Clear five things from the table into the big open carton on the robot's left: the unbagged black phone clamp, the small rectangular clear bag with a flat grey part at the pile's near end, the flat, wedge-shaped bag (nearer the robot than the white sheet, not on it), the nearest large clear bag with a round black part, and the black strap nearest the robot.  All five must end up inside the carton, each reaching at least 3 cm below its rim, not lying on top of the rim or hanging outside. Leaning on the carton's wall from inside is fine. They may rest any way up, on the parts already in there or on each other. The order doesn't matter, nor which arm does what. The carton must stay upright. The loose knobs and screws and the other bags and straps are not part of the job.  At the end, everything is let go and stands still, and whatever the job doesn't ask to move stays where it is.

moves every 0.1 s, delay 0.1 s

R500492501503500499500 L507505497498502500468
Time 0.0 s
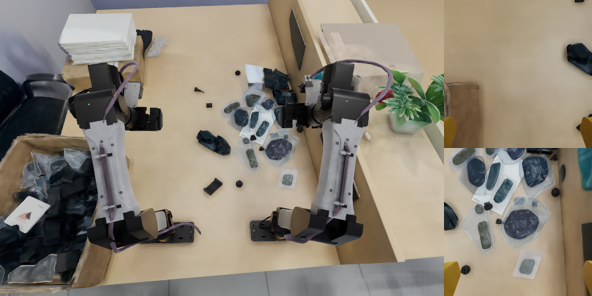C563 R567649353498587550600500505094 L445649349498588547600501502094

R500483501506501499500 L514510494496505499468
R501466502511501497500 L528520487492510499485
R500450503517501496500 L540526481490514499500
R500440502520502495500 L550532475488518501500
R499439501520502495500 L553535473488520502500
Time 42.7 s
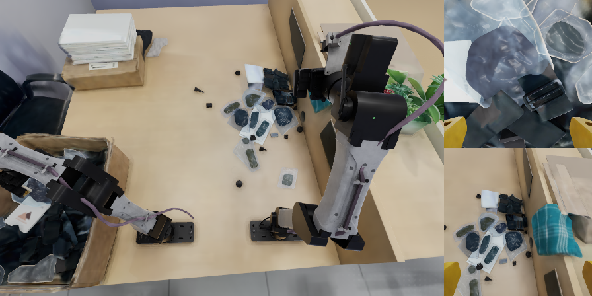C563 R567607356510554584599486497094 L373672317481598507546502589078

L577485529504502499500
L578492528503504497500
L578496527503506496500
L578497525502508496500
L578497524502509496500
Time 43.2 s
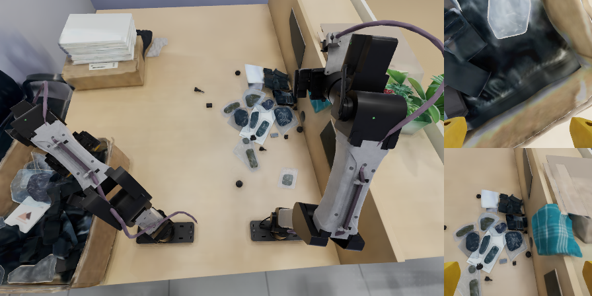C563 R567607356510554584599486497094 L403669328485598512557498582078

L578499523501511496500
L578501521501513495500
L578504518500514495500
L578505517499514495500
L578506515498514496500
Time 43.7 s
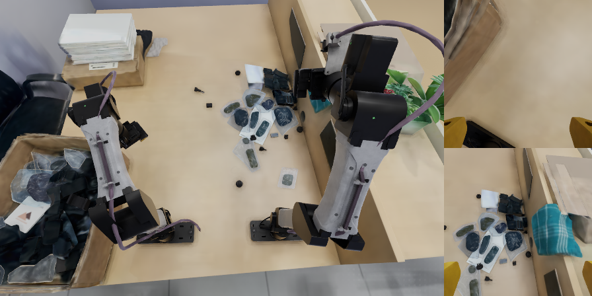C563 R567607356510554584599486497094 L439671340495599515579495561078

L577507514497514496500
L575510513496512497500
L573513514495511497500
L563511513496507498500
L555507512497504498500
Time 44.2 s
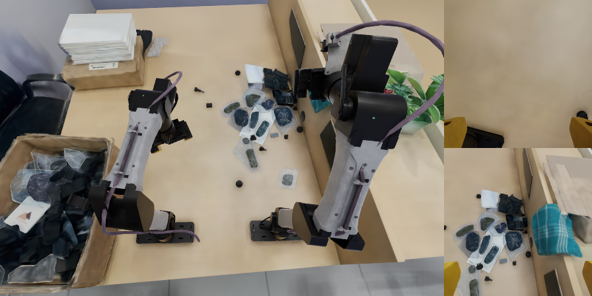C563 R567607356510554584599486497094 L468676345502600509592495539078

L552503514499502498500
L554502515500502498500
L563506516499502499500
L572510516499502499500
L577516517499500500500
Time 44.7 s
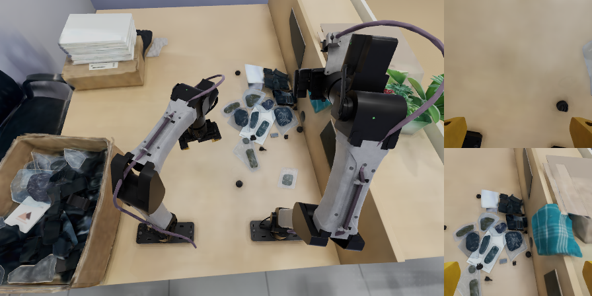C563 R567607356510554584599486497094 L495682349502600503596497527078

L577519515498498500500
L575523515498497500500
L573526514499496500500
L564528511500496500500
L555529508500496500500
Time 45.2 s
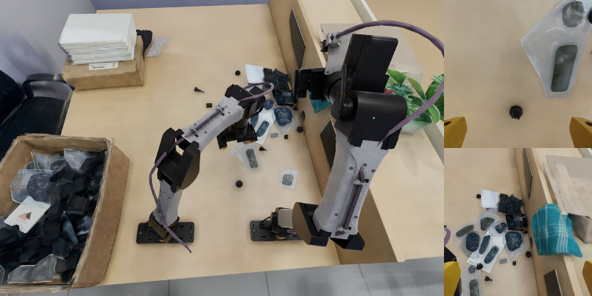C563 R567607356510554584599486497094 L522693354499600498597501524078

L540522505500496500500
L530517504501497499500
L519507503501497498500
L513500502502498498500
L510496502502498498500
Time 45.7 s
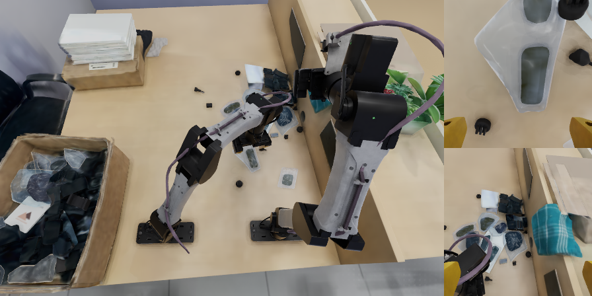C563 R567607356510554584599486497094 L534703355498600497597503525078

L509496502
L509496502
L509496501
L507497500
L504500500
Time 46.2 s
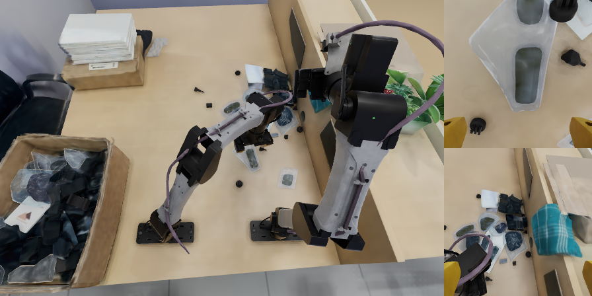C563 R567607356510554584599486497094 L536702355499600498597501526078

hold
hold
hold
hold
hold
L501508499500501500484
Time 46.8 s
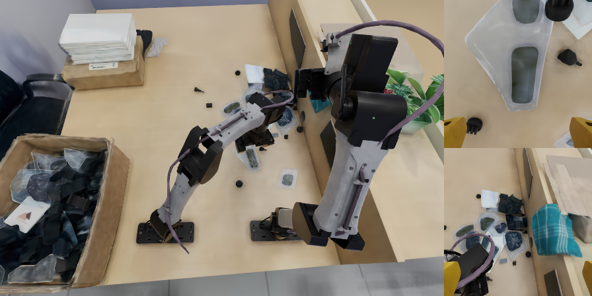C563 R567607356510554584599486497094 L536702355500600498596501527078

L503517499500501500484
L503530497499502501492
L499542491497502504500
L496544490496502504500
L494541490496502504500
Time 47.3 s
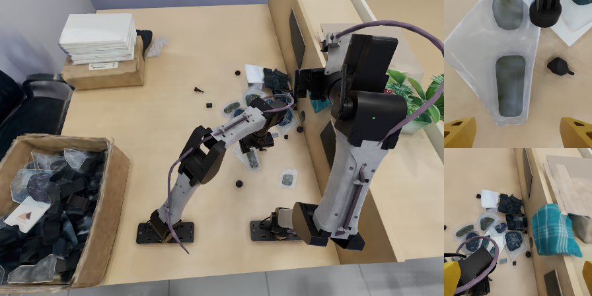C563 R567607356510554584599486497094 L540711356502600501597498525063

L493533492497501503500
L494528493497501503500
L494523492497501503500
L493520492497501503500
L493515492497501503500
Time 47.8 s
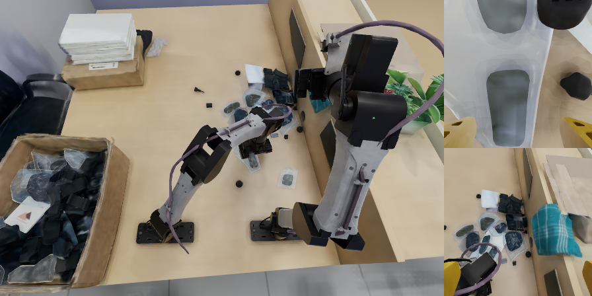C563 R567607356510554584599486497094 L540719356502600500597498525063

L493511493497501503500
L494510493498501503500
L494509493498501502500
L494508493498501502500
L493508493498501502500
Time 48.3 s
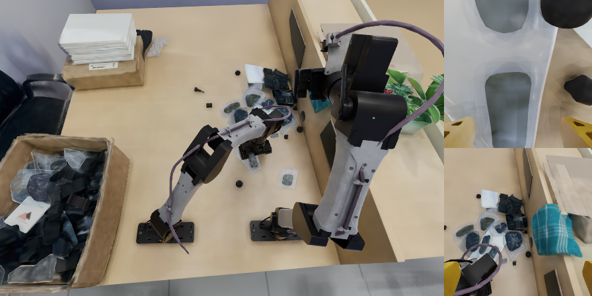C563 R567607356510554584599486497094 L540721356501600500597499525063

L495505495
L498502497
hold
hold
L500498500
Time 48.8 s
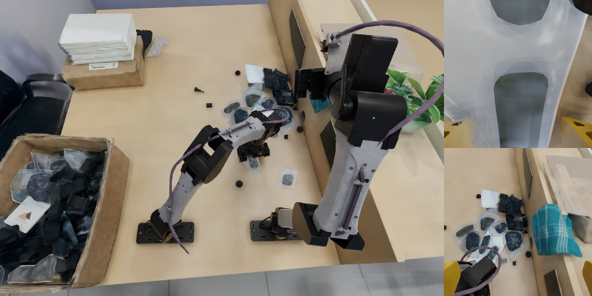C563 R567607356510554584599486497094 L538723354499600498597501525063

L500497501
L500497501
L501497501
L501497501
L501497501
L500497501
L501497501500500500460
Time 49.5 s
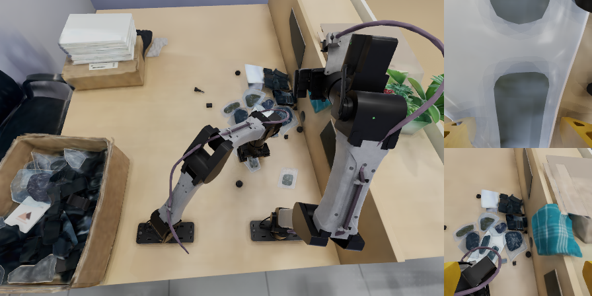C563 R567607356510554584599486497094 L538723354499600498597502524063

L501497501500500500460
L501498501500500500460
L501498502500500499475
L501499501500500500482
L501499501500500500482
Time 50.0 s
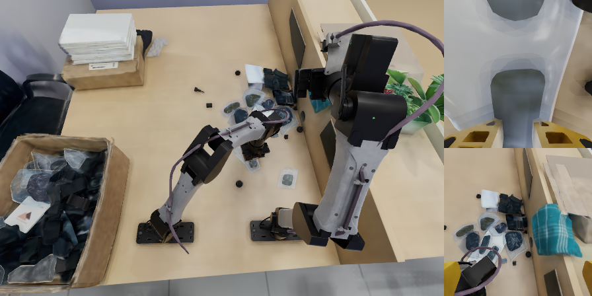C563 R567607356510554584599486497094 L538723354499600498597501524019

L501499502501500500482
L501488500
L500478498
L498458498
L496441499502500498490
L498438503504499496490
L499445506506499494490
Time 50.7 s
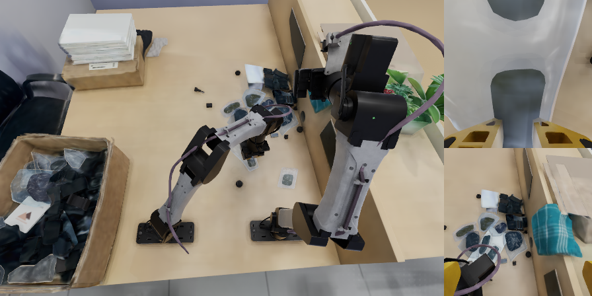C563 R567607356510554584599486497094 L536712352495600494597506524019

L498468505504499496490
L497485503
L497493503
L497494503
L498493503
L498494502
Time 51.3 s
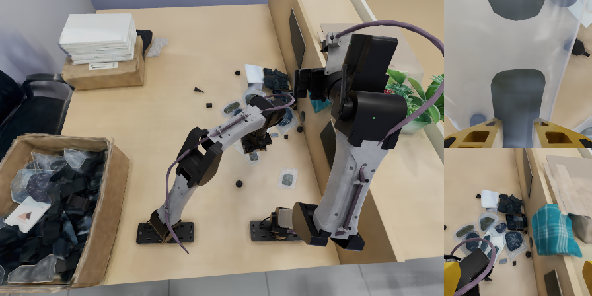C563 R567607356510554584599486497094 L536703353499600497597502524019

L500494502
L500495501
L500496501
hold
hold
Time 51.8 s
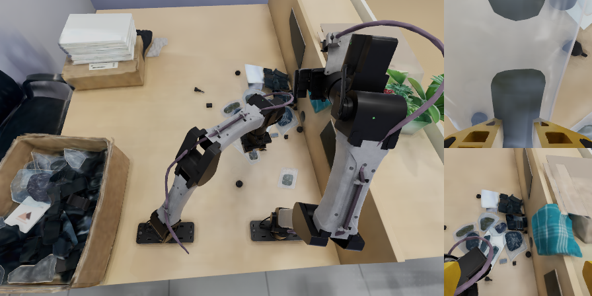C563 R567607356510554584599486497094 L536701353500600498597501524019

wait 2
L493494500500498500490
L486487501501497500490
L469475499501494499490
L455469497501491499490
L438470492501488500490
L431474489500486500490
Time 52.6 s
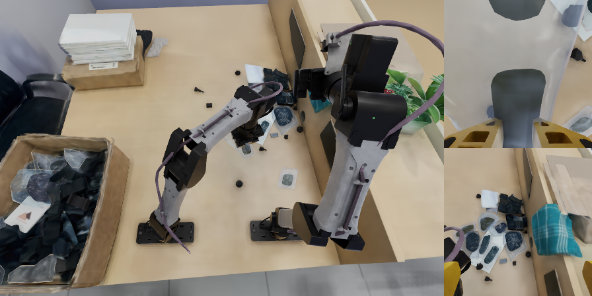C563 R567607356510554584599486497094 L525690354503600502595496532019

L426481485500483501490
L425486484499482501490
L428491483499481501490
L432495483499480501490
L442499484498482501490
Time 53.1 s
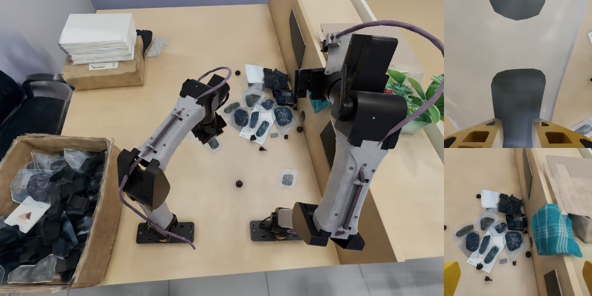C563 R567607356510554584599486497094 L494676351506599509583490555019

L450502485497483501490
L453505486497483501490
L453506485497482501490
L444504481497477501490
L436503477498473500490
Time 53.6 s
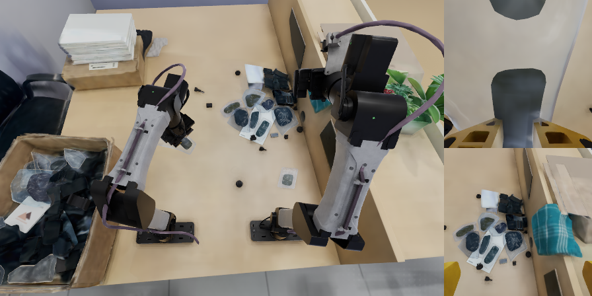C563 R567607356510554584599486497094 L471671347504599515564486576019

L430503473498468500490
L430503470498466500490
L432505467497464500490
L433507465497464499490
L434509463496463498490
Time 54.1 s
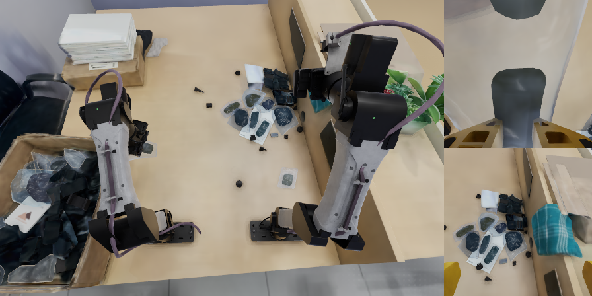C563 R567607356510554584599486497094 L436666335493598521513480597019

L435509461496463498490
L438509460497464498490
L437508460498465498490
L435508460498467498490
L433508460499469498490
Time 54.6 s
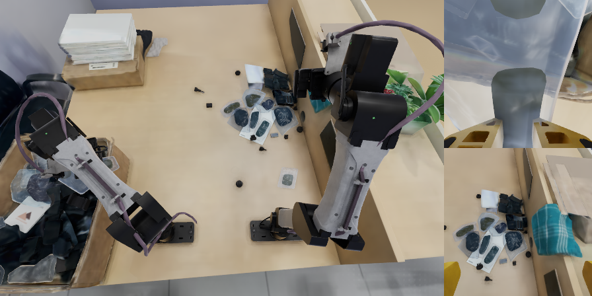C563 R567607356510554584599486497094 L408666317482597514458479589019

L434508458499471498490
L435508457499473498490
L435509457500477499490
L434510456500478499490
L435511456500481498490
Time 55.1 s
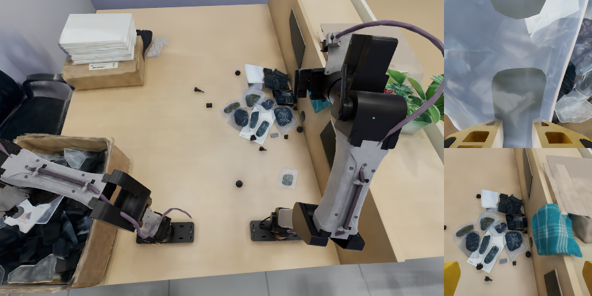C563 R567607356510554584599486497094 L381665297476597506427478564019

L435512457500483498490
L441522461500486495490
L449531465500489492490
L464548475500492486490
L474559483501495482490
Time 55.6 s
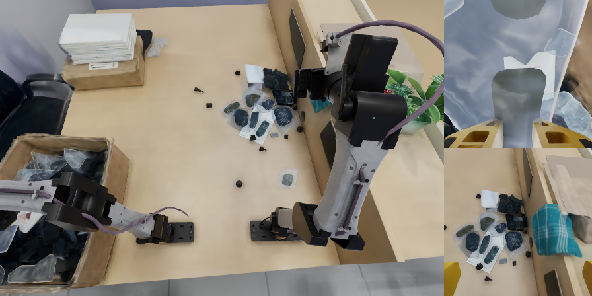C563 R567607356510554584599486497094 L359668281476597501415478548019

L486562492501498481490
L492560497501499482490
L497549500501500485490
L499542501501500487490
L500531501500500490490
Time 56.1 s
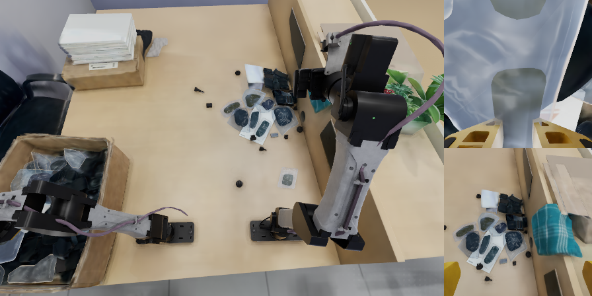C563 R567607356510554584599486497094 L354686278495600501411495546019

L500524501500500492490
L500519501500500494490
L500518501500500495490
L500518501500500495490
L501518501500500494490
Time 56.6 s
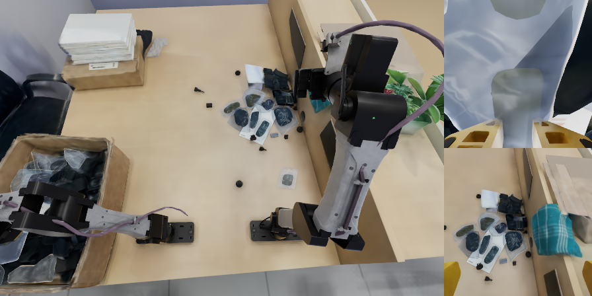C563 R567607356510554584599486497094 L354688278497600501411497546019

L501517501500500494490
L500512501500500496490
L500504501
hold
hold
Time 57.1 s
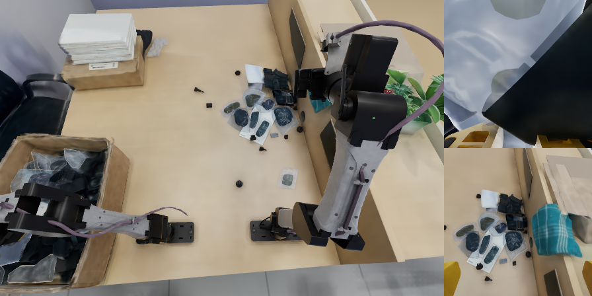C563 R567607356510554584599486497094 L354692278502600501411501546019

hold
L500498499500499500540
L500498499500500501540
L499489500500500504540
L499481500500500507514
L501460502499500513506
